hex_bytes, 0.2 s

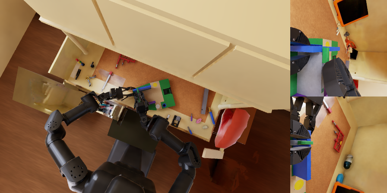R -43 995 139, -21 46 86, 97 0 24, 18. L -73 1060 164, 94 27 22, 23 -1 -97, 22. Camera 1126, 0 99 12, 100 0 0

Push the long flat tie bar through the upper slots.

8037FE7D0800800800CC27FB803800800800800C2C
